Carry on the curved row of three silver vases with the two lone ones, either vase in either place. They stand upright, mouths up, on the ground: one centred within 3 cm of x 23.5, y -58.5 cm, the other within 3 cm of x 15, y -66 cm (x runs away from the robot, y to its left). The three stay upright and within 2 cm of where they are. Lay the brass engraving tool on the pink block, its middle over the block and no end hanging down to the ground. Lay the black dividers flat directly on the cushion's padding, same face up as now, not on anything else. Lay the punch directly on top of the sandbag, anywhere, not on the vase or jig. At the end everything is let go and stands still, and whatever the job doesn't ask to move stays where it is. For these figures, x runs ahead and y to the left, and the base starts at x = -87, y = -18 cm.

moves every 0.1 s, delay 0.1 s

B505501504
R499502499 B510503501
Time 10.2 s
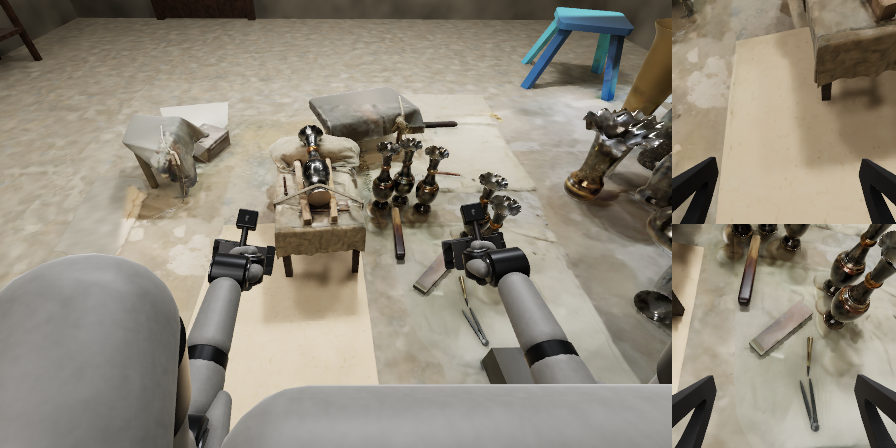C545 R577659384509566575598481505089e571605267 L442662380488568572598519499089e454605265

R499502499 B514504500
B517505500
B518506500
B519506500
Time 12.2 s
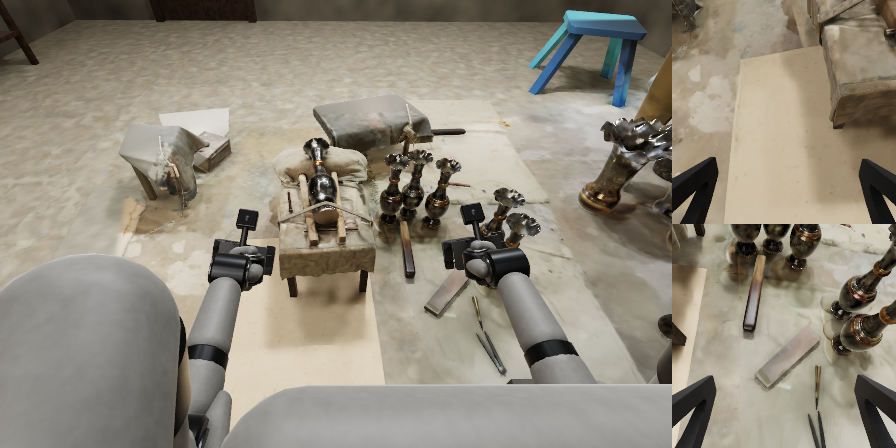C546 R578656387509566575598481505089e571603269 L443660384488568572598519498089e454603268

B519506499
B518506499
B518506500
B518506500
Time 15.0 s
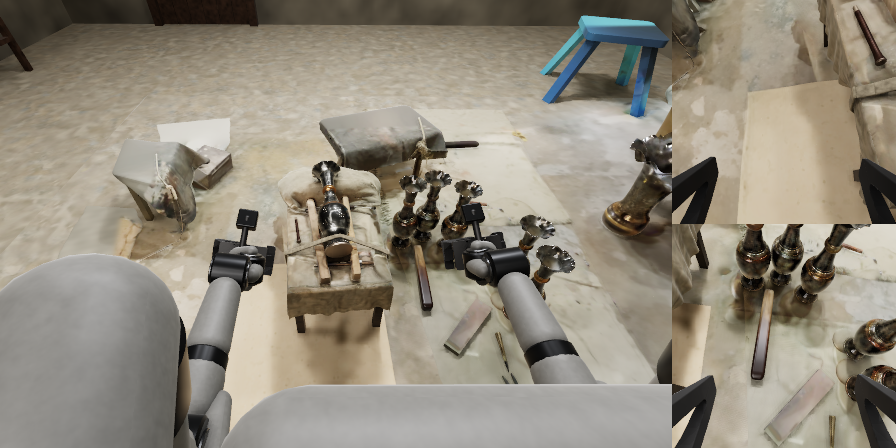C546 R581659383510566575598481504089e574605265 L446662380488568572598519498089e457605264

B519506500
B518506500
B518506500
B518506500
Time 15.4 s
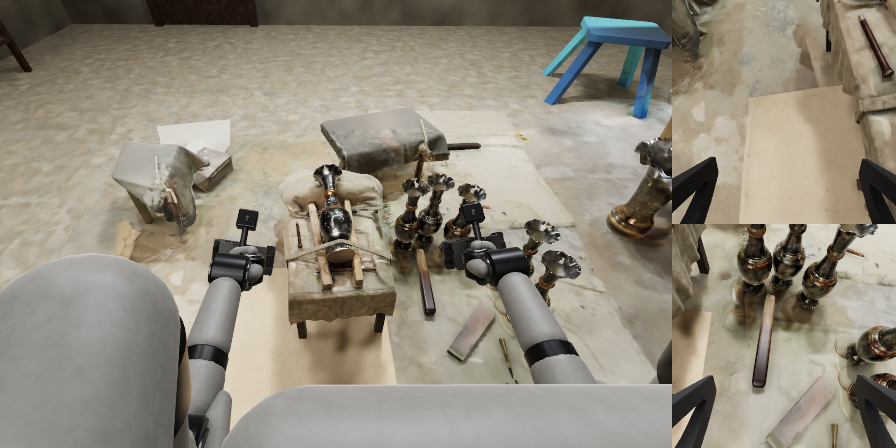C546 R581655387509566575598481505089e575601270 L446658384488568572598519498089e457601268

B519506500
B519506500
B519506500
B519506500
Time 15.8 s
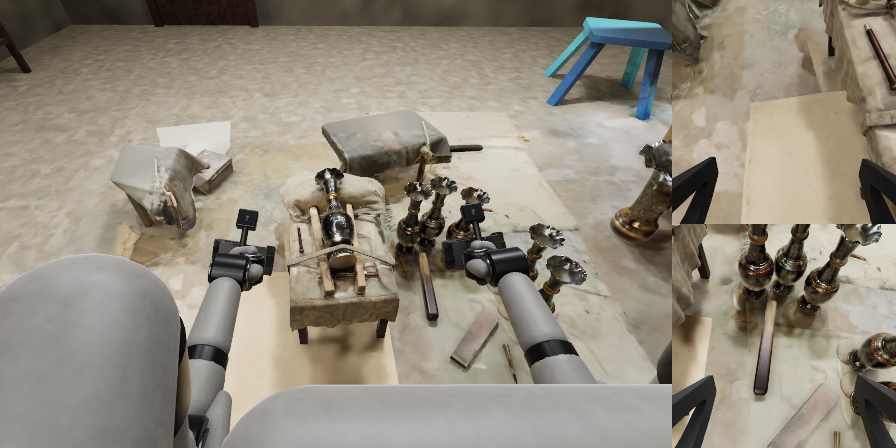C546 R581657386509566575598481505089e574603268 L446660382488568572598519498089e457604267

B519506500
B518506500
B518506500
B518506500
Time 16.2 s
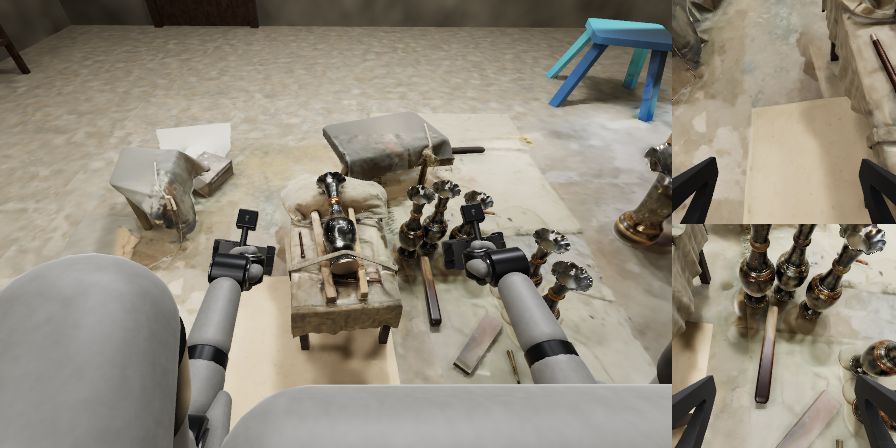C546 R579660382510566575598481504089e572606265 L444663380488568572598519498089e455606264

B519505500
B519505499
B519505499
B519506500
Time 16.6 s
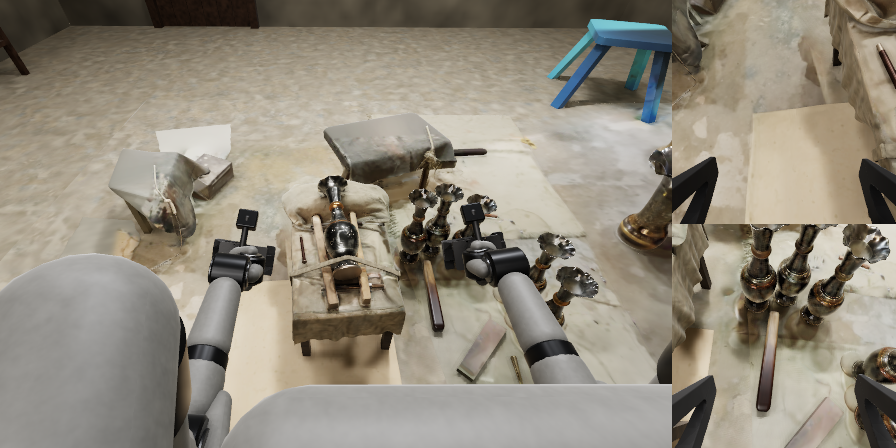C546 R580659386509566575598481505089e573605268 L445662382488568572598519498089e456605267

B519506500
B519506500
B519506500
B518506500
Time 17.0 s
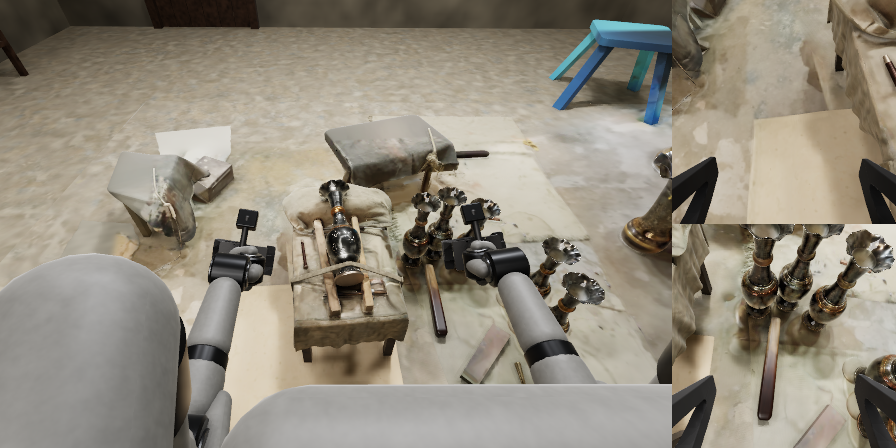C545 R579657386509566575598481505089e573603268 L444660382488568572598519498089e456604267

B518506500
B518506500
B519506500
B519506499
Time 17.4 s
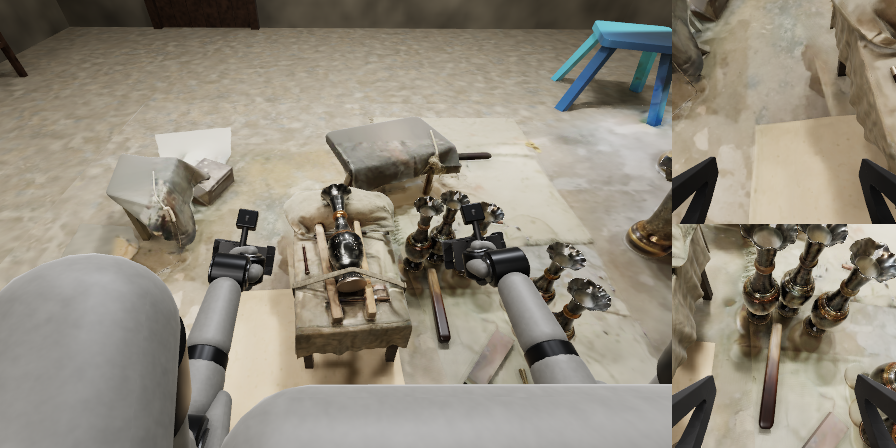C546 R578658383509566575598481505089e570605265 L442661380488568572598519498089e453605264

B519506499
B519506500
B519506500
B518506500
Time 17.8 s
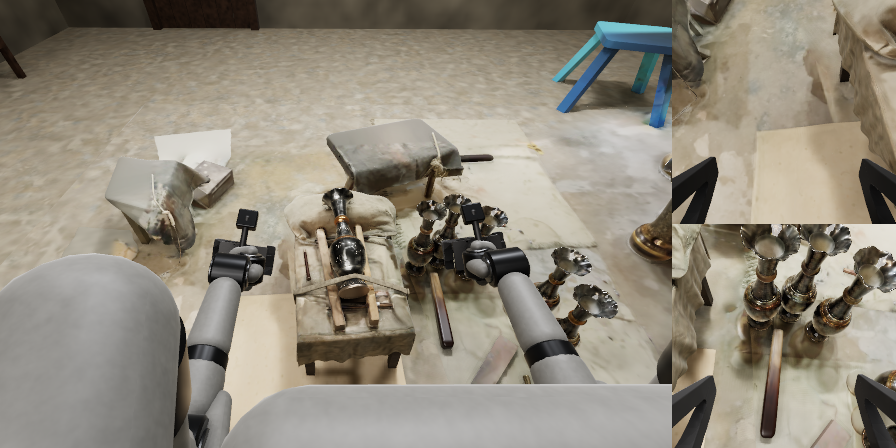C545 R581657388509566575598481506089e575603271 L446660384487568572598519499089e458604268

B518506500
B518505500
B519505499
B519505500
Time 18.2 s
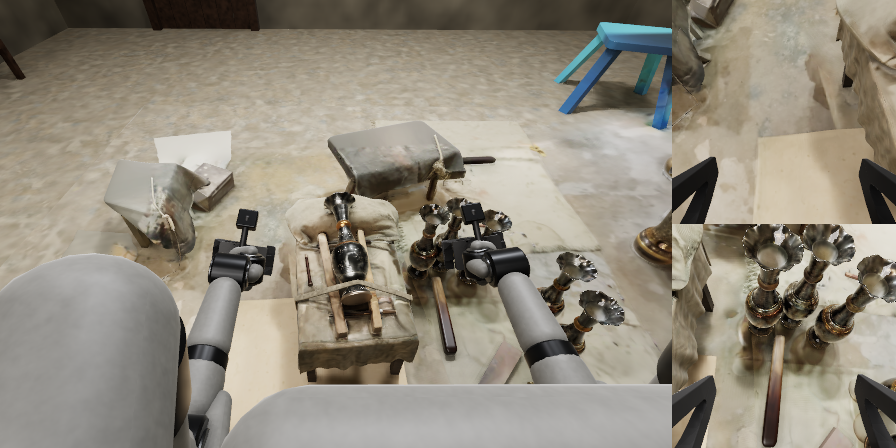C546 R583659390508566575598481506089e577605272 L448662385487568572598519499089e460606270

B519506500
B519506500
B519506499
B519506499
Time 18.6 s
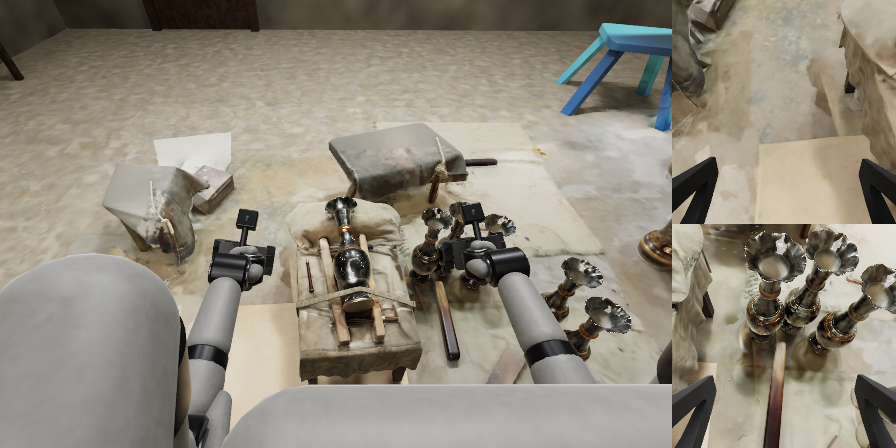C546 R581659384510566575598481504089e573606267 L446663382488568572598519498089e456606266

B519506500
B518506500
B518506500
B518506500
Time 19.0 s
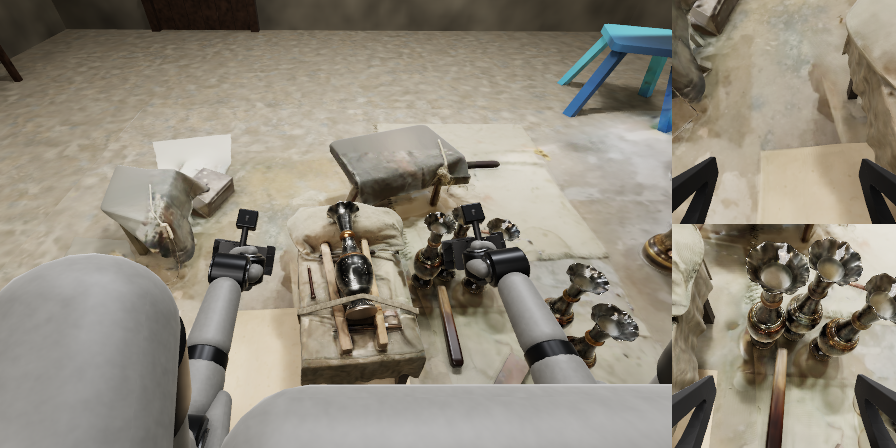C545 R577658388509566575598481505089e571604270 L442661384488568572598519499089e454604268

B518506500
B519506500
B519506500
B519506500
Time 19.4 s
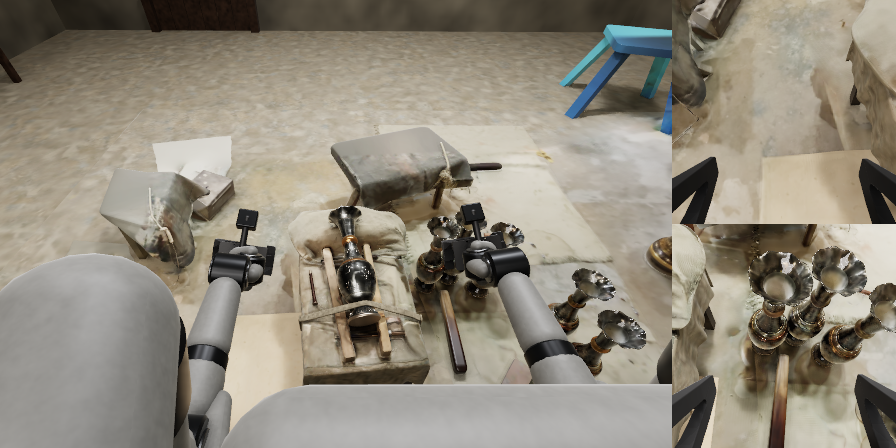C545 R580656386509566575598481505089e573602268 L444659383488568572598519498089e456603267

B519506500
B519506499
B519505499
B519505500
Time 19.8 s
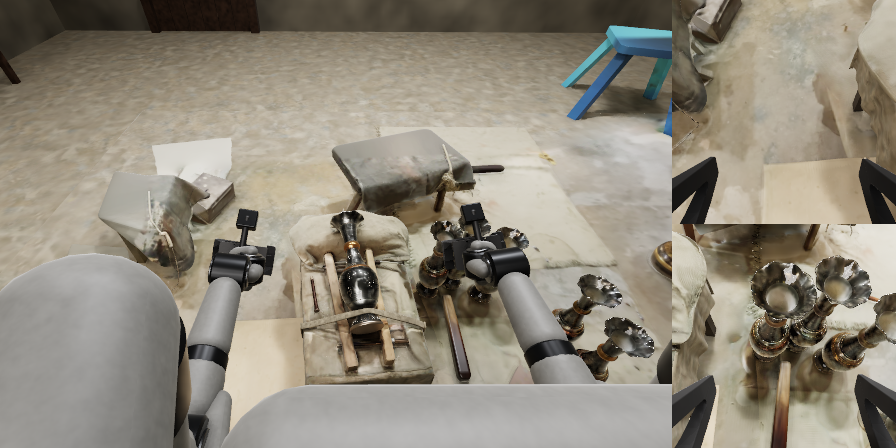C545 R580657386510566574598481504089e573603269 L445660384489568572598519497089e455603268

B518506500
B518506500
B518506500
B519506500
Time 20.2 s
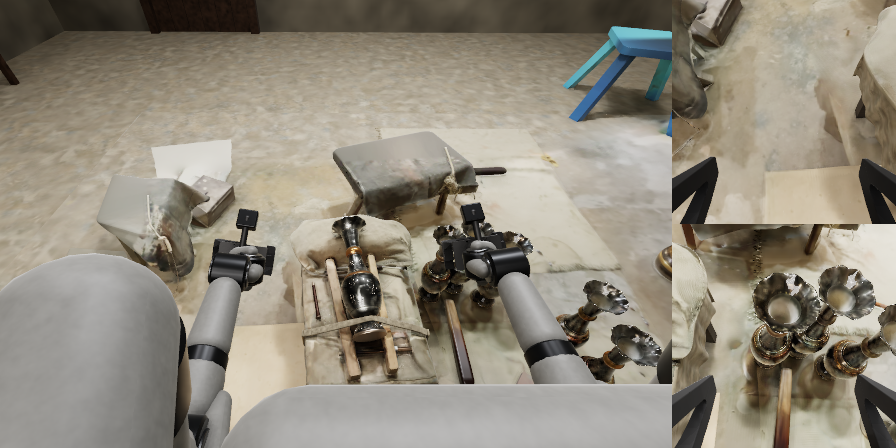C545 R581654385509566575598481505089e575600268 L446657381488568572598519499089e458601266

B519506500
B519506499
B514504499
B509503500
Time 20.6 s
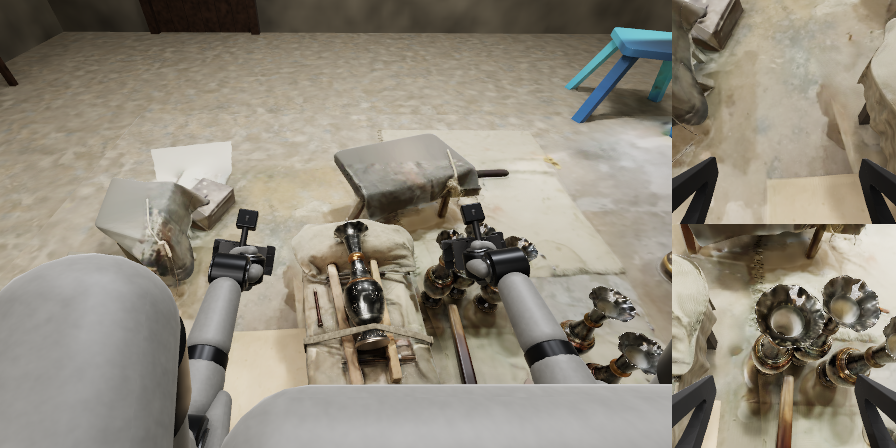C545 R584656388509566575598481506089e578602270 L449659383487568572598519499089e461603267

hold
hold
hold
hold
R511494494503503501500 L493500495500500500485
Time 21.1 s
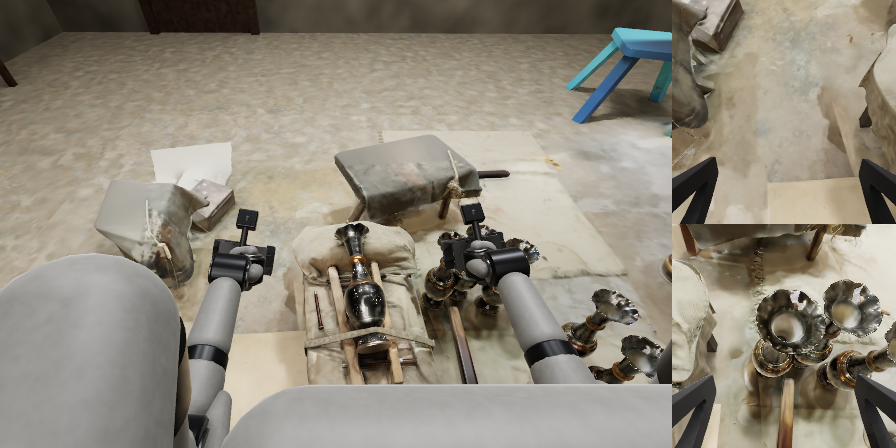C545 R578658387509566575598481505089e572604268 L443661383488568572598519499089e455604267

R522489488506505502500 L486500490500500500485
R541483477512509502494 L482499488500500500474
R553482468514512502494 L477502484499500500483
R560481461515514502491 L479502484500501499472
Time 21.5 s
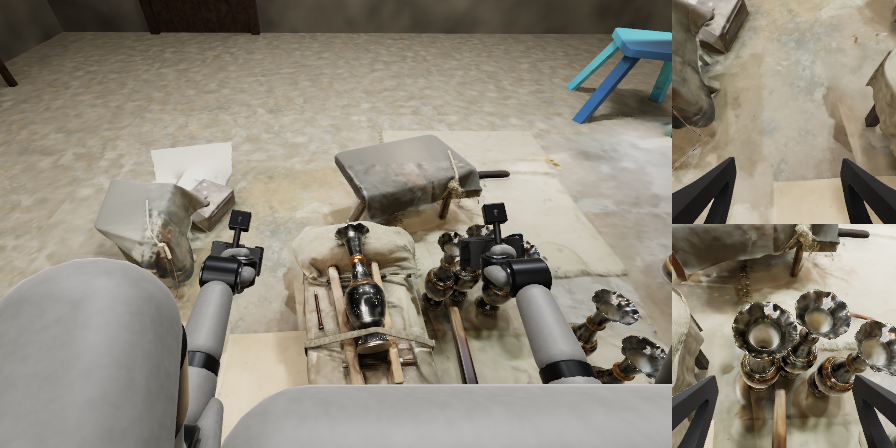C545 R589651382513556582599484495085e573607261 L439660380487567573598520499060e453605264

R558480462516514502495 L480501485500500500483
R558477464517515501492e483508468 L481501486500500500475
R557477464517515500495e480507476 L484500487500501499486
R554476465518515500492 L489499492500501499492
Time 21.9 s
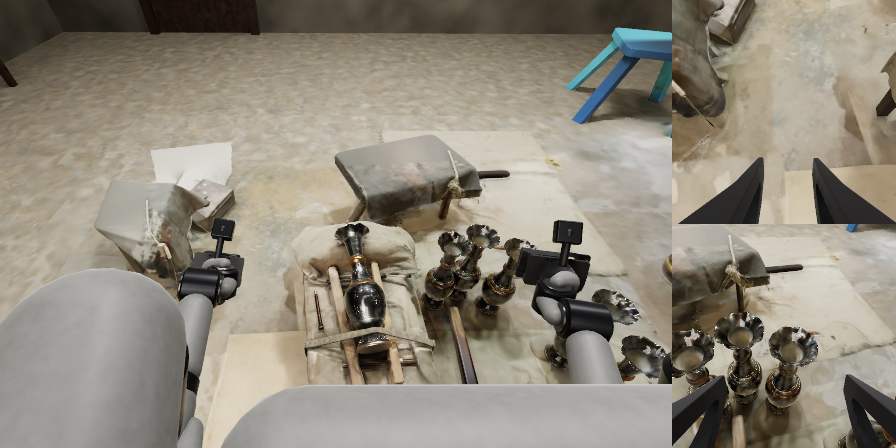C545 R616640368532536588595489471073e571610247 L431660374487568572598519499025e449605259

R554477465518515499495 L496500497
R555477466517515497493 L502499501
R554479468515515497500 L502499501
R542485474511512497495 L502499501
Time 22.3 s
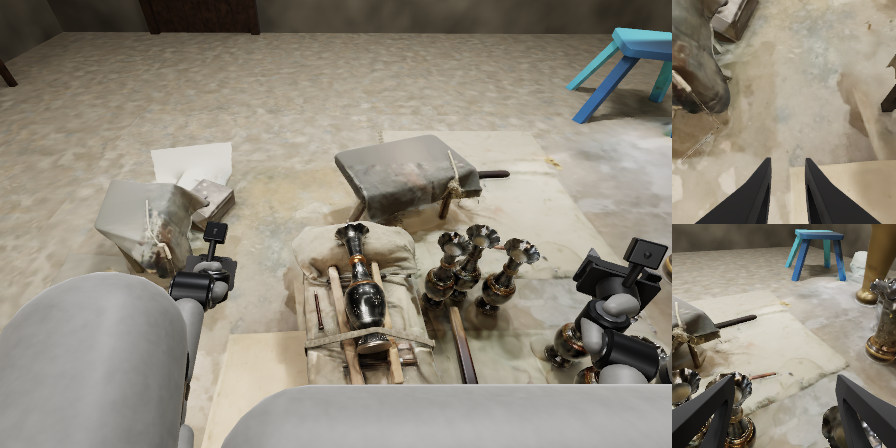C545 R641628353552509585585496448062e566611243 L428661373487568572598520499021e448605257

R532488481509509497500 L502499501
R515492494506504499500
R505497499502502501500e495501506
Re495501504
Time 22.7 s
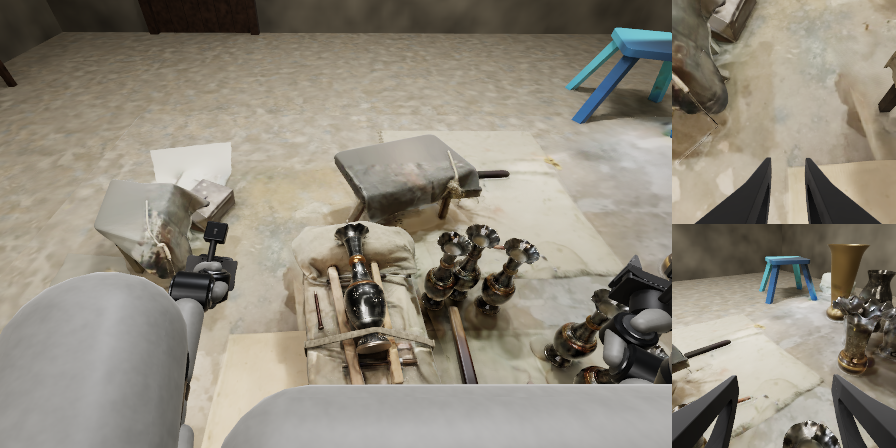C545 R649625348559502581581499441060e566611244 L429661373488568572598519498021e448605257

hold
hold
hold
R499506501e500507501 L500507500e501507500
R500513500e499514501 L500514500e501514500
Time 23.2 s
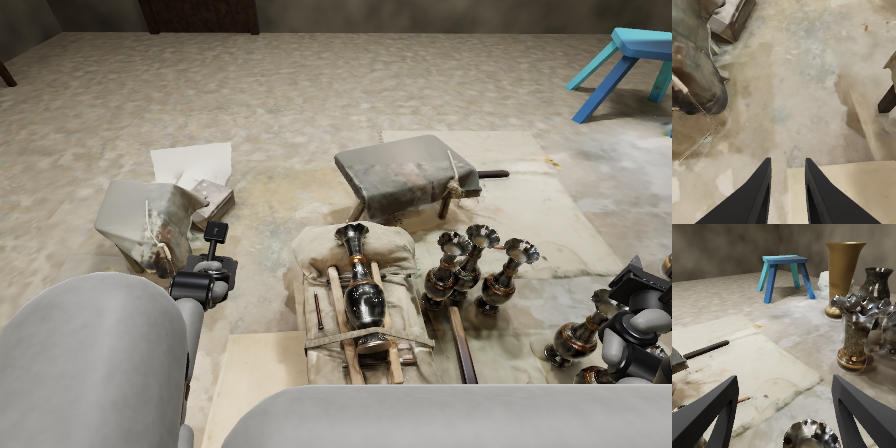C545 R649625348560502580580500440060e565612245 L429661373488568572598519498021e448605257

R500519500e500520500 L499520500e500520500
R500522500e500522500 L499522500e500522500
R500522500e500522500 L499522499e500522500
R500521500e500522500 L499522499e500522500
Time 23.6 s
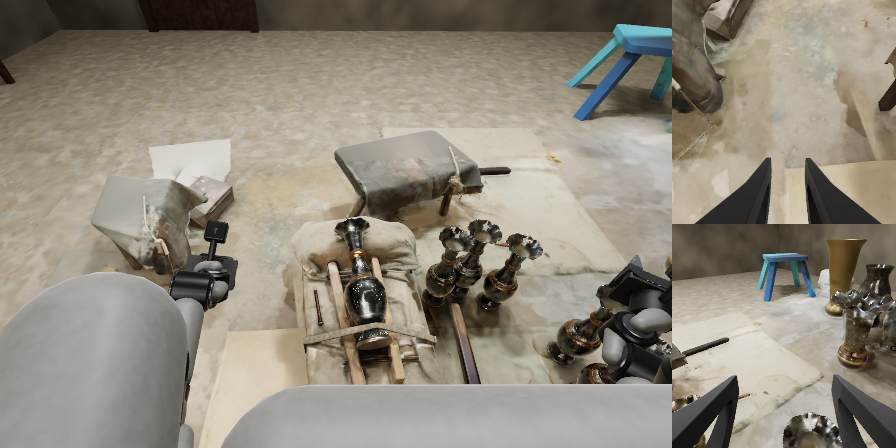C545 R653627349560502580580500440060e568613246 L433662374489568573598518498021e451606258

R500521500e500522500 L499522500e501522500
R500522500e500522500 L499523499e501522500
R500522500e500522500 L499523499e500522500
R500522500e500522500 L498523499e500522500
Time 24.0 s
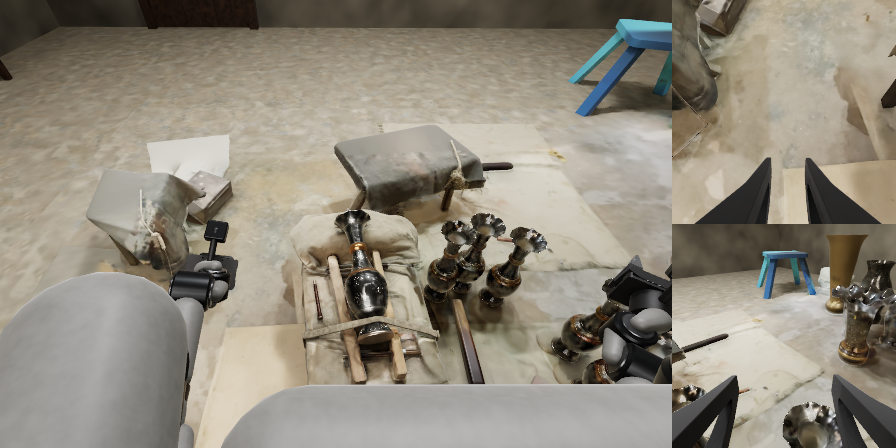C546 R653628345560502580580500440060e568613242 L433662371489568573598518497021e451607255

R500521500e500522500 L498523499e500522500
R500521500e500522500 L499523499e500522500
R500522500e500522500 L499523499e501522500
R500522500e500522500 L499523499e500522500
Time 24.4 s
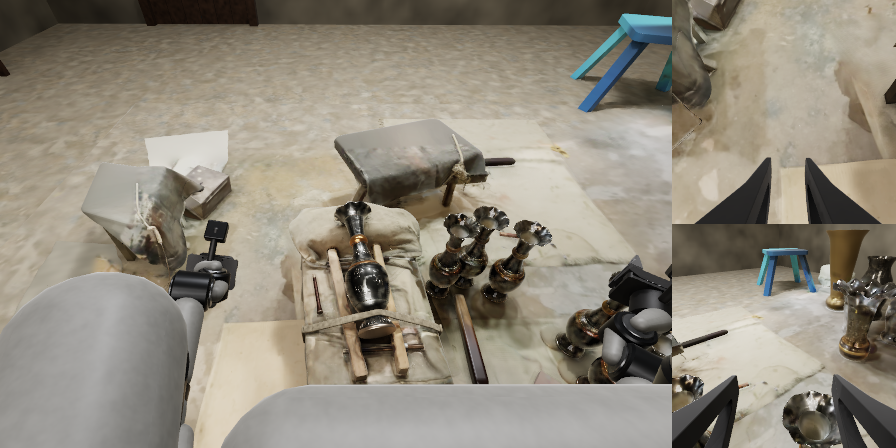C546 R653627348560502580580500440060e568613245 L433661374489568573598518497021e451606258

R500521500e500522500 L499523499e500522500
R500521500e500522500 L499523499e500522500
R500521500e500522500 L498523499e500522500
R500522500e500522500 L498523499e500522500
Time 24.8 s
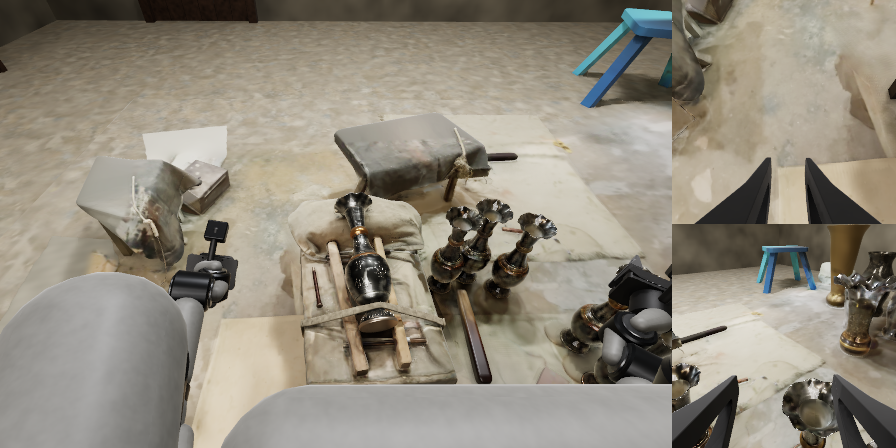C546 R653628341561502579579500439060e567613239 L433662370490568573598518496021e450607254

R500522500e500522500 L499523499e500522500
R500522500e500522500 L499523499e500522500
R500521500e500522500 L499523499e501522500
R500521500e500522500 L498523499e500522500
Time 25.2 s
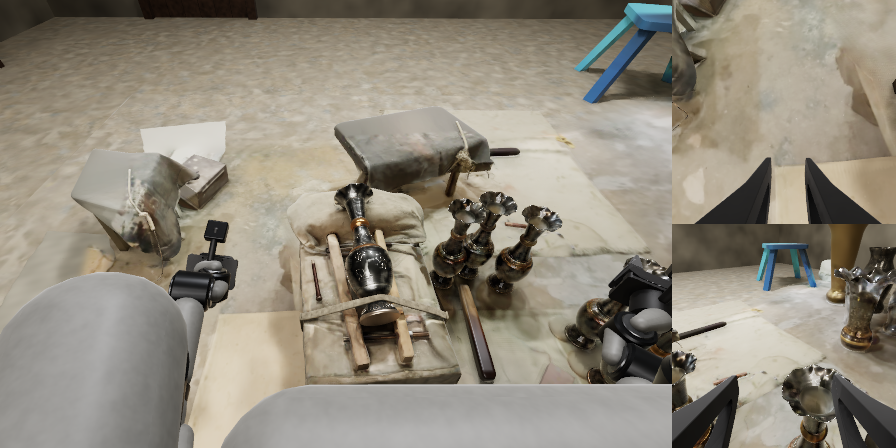C546 R649624347560502580580500440060e564610244 L430659373489568573598518497021e448604257

R500522500e500522500 L498523499e500522500
R500522500e500522500 L499523499e500522500
R500522500e500522500 L499523499e501522500
R500521500e500522500 L499523499e501522500
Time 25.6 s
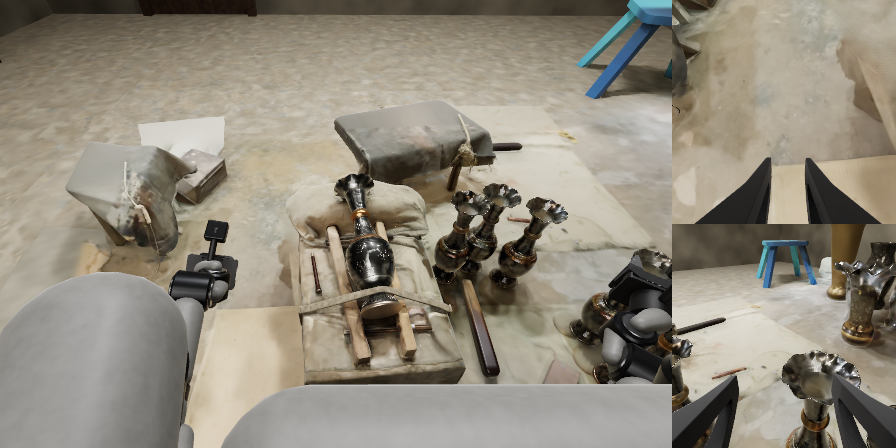C546 R650628350561502580580500439060e564614248 L430663378490568573598518497021e447608261

R500521500e500522500 L498523499e500522500
R500522500e500522500 L499523499e500522500
R500522500e500522500 L499523499e500522500
R500522500e500522500 L498523499e500522500
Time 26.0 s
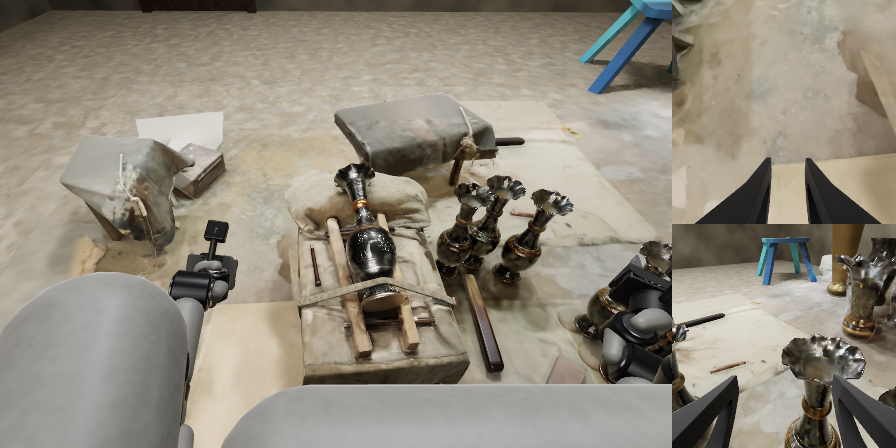C545 R654622345560502580580500440060e570608242 L435657370489568573598518498021e453602254

R500521500e500522500 L498523499e500522500
R500521500e500522500 L499523499e501522500
R500522500e500522500 L499523499e501522500
R500522500e500522500 L498523499e500522500
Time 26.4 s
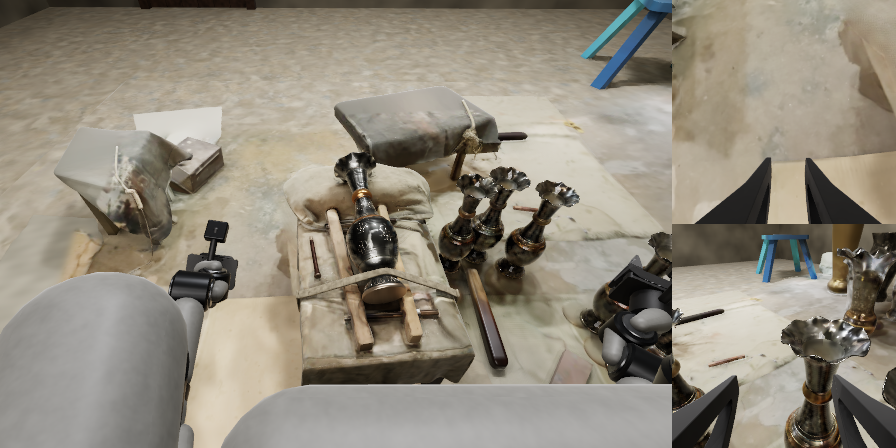C546 R647625341560502580580500440060e563611238 L428660366489568573598518498021e446605250

R500522500e500522500 L498523499e500522500
R500522500e500522500 L499523499e501522500
R500522500e500522500 L499523499e500522500
R500521500e500522500 L499523499e500522500
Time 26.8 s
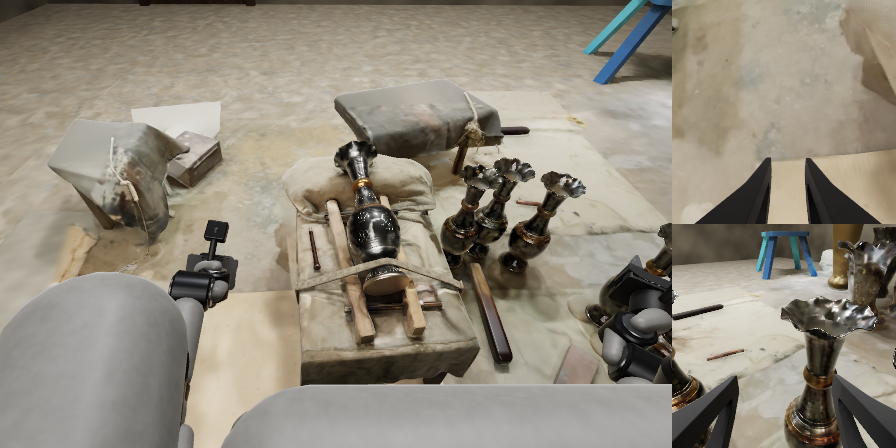C546 R651628346561502579579500439060e565613243 L432662373490568573598518496021e449607257

R500522500e500522500 L498523499e500522500
R500522500e500522500 L499523499e501522500
R500522500e500522500 L499523499e501522500
R500522500e500522500 L499523499e500522500
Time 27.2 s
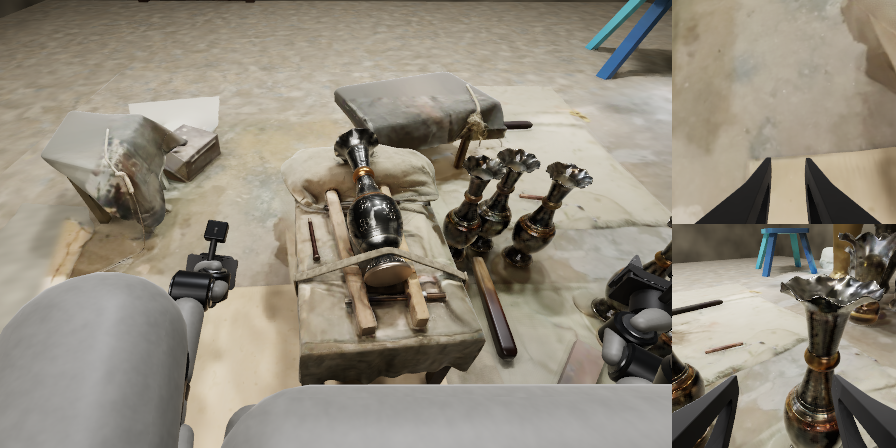C546 R650626346560502580580500440060e565611243 L431660373490568573598518497021e448605257

R500516500e500516500 L498517499e500516500
R500510500e500510500 L499511499e500511500
R500505500e500506500 L499507499e500506500
R500503500e500505500 L499506499e500506500
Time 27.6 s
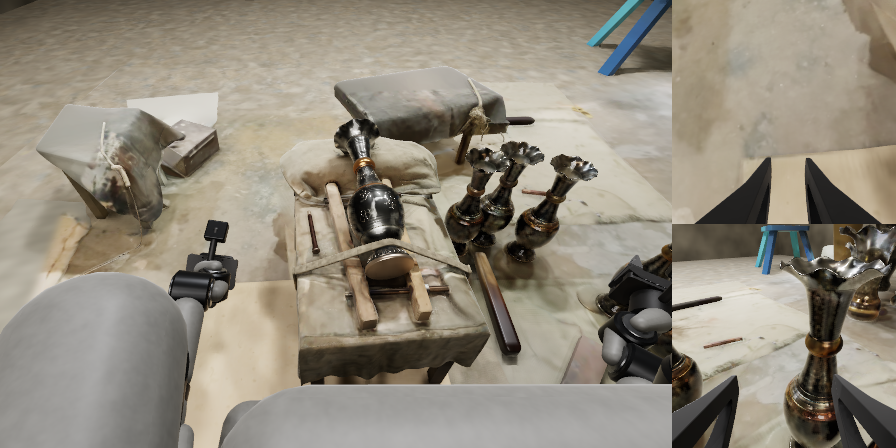C545 R653627345561502579579500439060e567613243 L434662373490567573598519496021e450607257

R500504499e500506499 L498507498e500506500
R500505499e500506499 L498507499e500506500
R500505499e500505499 L498506498e500505500
R500505499e500505499 L499506498e500505500
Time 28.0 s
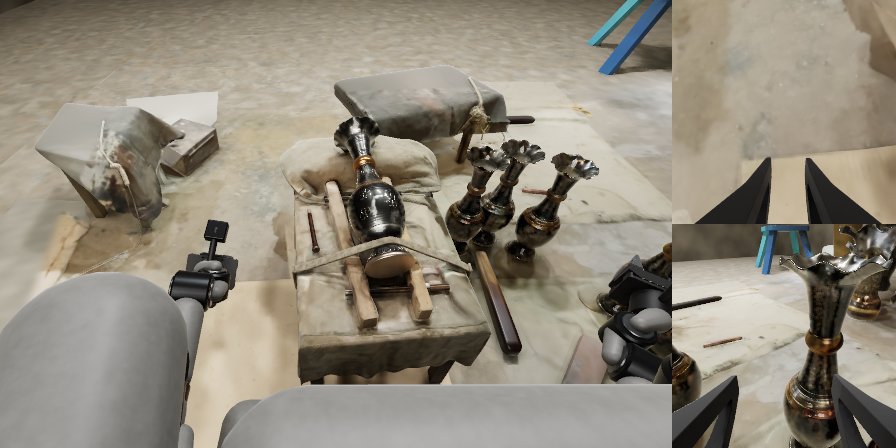C547 R652625347560502580580500440060e568611244 L433660372489567573598519498021e451605256

R500504500e500506499 L498507498e500506500
R500505499e500506499 L498507498e500506500
R500504499e500505499 L499506498e500505500
R500504499e500505499 L499506499e500505500
